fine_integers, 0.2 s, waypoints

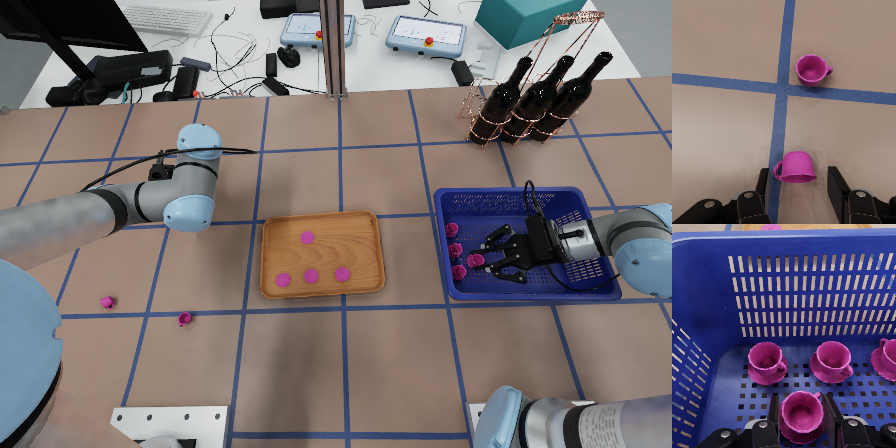R 416 -332 21, 2 73 -68, 100 -3 0, 35. L 572 397 23, -4 47 -88, 99 10 1, 46. Camera 225 -13 697, 41 3 -91, -2 -100 -5
41553,-33158,2114,-17622,-17101,-7701,3488,57199,39719,2264,-18350,-20395,-4660,4571

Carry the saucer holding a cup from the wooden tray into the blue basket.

41567,-33140,2593,-17630,-17086,-7706,5014,57208,39857,2068,-18330,-20399,-4647,1863
